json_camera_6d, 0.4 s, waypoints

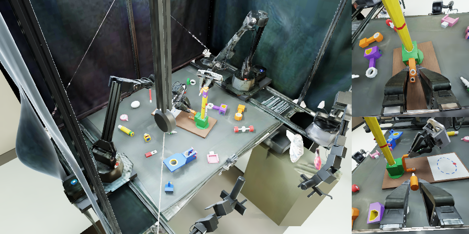R 147 -149 1412, -48 82 -32, -82 -29 48, 14. L 74 -37 1349, 79 61 8, -52 74 -43, 12. Camera 1017, 0 -71 -71
{"right": {"position": [0.147, -0.149, 1.412], "rotation": [-0.300, -0.498, -0.813, -0.824, -0.294, 0.484], "gripper": 0.014}, "left": {"position": [0.074, -0.037, 1.349], "rotation": [0.323, -0.299, -0.898, -0.521, 0.736, -0.433], "gripper": 0.012}}

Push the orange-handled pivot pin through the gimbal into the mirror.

{"right": {"position": [0.147, -0.149, 1.412], "rotation": [-0.299, -0.497, -0.814, -0.824, -0.295, 0.483], "gripper": 0.000}, "left": {"position": [0.066, -0.029, 1.348], "rotation": [0.199, -0.081, -0.977, -0.454, 0.876, -0.166], "gripper": 0.000}}
